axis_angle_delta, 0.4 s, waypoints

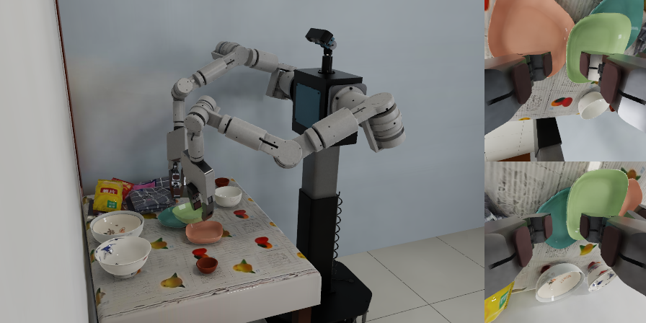R 641 -37 96, 12 44 -89, -31 87 39, 56. L 594 128 90, -13 -37 -92, 30 -90 32, 57. Camera 993 1673 881, -32 -88 -34, -94 35 0

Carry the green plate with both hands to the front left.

right position: 0.2 1.6 -2.4; rotation: 0.98 -0.09 0.17 0.4; gripper: 4.0
left position: -0.7 -1.0 -2.1; rotation: 0.11 0.64 -0.76 0.7; gripper: 3.9
